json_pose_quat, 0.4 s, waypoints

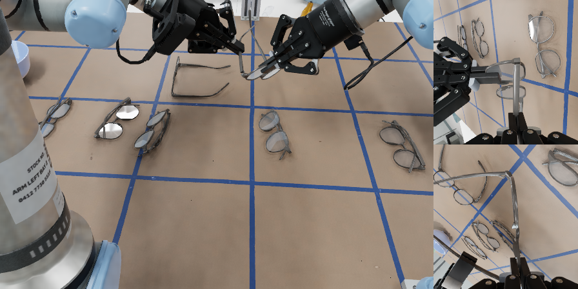R 464 -15 177, 1 73 -68, -71 -48 -52, 4. L 505 43 193, 16 -77 -61, 8 63 -77, 4. Camera -134 47 572, 69 4 -72, 6 -100 1
{"right": {"position": [0.464, -0.015, 0.177], "rotation": [0.370, -0.847, 0.351, 0.150], "gripper": 0.004}, "left": {"position": [0.505, 0.043, 0.193], "rotation": [0.092, 0.003, 0.899, -0.429], "gripper": 0.004}}

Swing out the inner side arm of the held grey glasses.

{"right": {"position": [0.464, -0.015, 0.178], "rotation": [0.345, -0.785, 0.473, 0.203], "gripper": 0.000}, "left": {"position": [0.498, 0.059, 0.211], "rotation": [0.262, -0.047, 0.868, -0.420], "gripper": 0.000}}
